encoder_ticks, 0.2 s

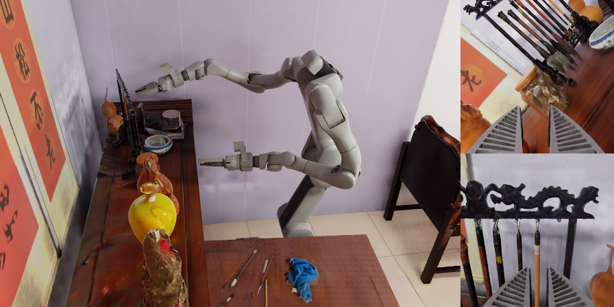R joints -44 -47 -3 -96 47 -42 7, 790 -356 571, 95 20 -25, 21 -98 0, 20. L joints 100 16 34 -126 51 25 12, 489 26 382, 98 -19 -8, -18 -62 -76, 36. Camera 517 1572 1486, -8 -82 -56, -99 10 0
1543,1519,2018,958,2584,1572,2123,20,3185,2234,2438,611,2630,2328,2186,36

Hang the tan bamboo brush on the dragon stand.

1540,1519,2023,956,2591,1566,2122,21,3185,2234,2438,611,2630,2328,2186,36
